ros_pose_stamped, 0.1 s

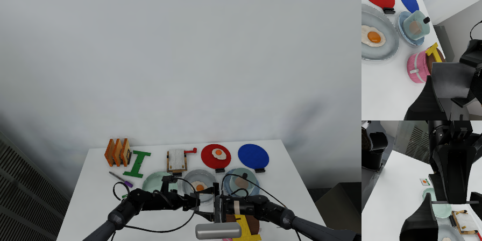R 185 1 236, 24 93 -28, 89 -9 45, 61. L 195 20 225, 14 -86 -48, -43 -49 76, 59. Camera -101 59 959, 70 -2 -71, -5 -100 -2
right_pose: {position: {x: 0.1847, y: 0.0009, z: 0.2363}, orientation: {x: -0.495, y: -0.628, z: -0.549, w: 0.241}}
right_gripper: {position: 0.0610}
left_pose: {position: {x: 0.1947, y: 0.0197, z: 0.2252}, orientation: {x: 0.847, y: -0.156, z: 0.172, w: 0.479}}
left_gripper: {position: 0.0591}

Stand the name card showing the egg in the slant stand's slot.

right_pose: {position: {x: 0.1847, y: 0.0008, z: 0.2363}, orientation: {x: -0.495, y: -0.628, z: -0.550, w: 0.241}}
right_gripper: {position: 0.0202}
left_pose: {position: {x: 0.1947, y: 0.0196, z: 0.2252}, orientation: {x: 0.847, y: -0.156, z: 0.172, w: 0.479}}
left_gripper: {position: 0.0235}
